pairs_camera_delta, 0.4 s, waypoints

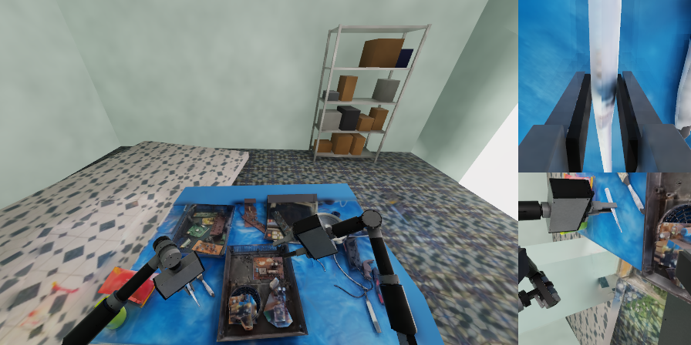R 78 263 599, -85 44 29, 52 73 45, 70. L -274 474 707, 10 85 52, 76 -41 51, 11. Base. Camera 820, 0 -85 -53

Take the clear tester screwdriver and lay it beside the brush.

R: position x=+0 y=+0 z=+0 grip=+1 | L: position x=-34 y=+0 z=+4 rotation rx=+0.1 ry=-7.3 rz=+2.1 grip=-11 | base forward=+0 left=+0 turn_left=+0.0
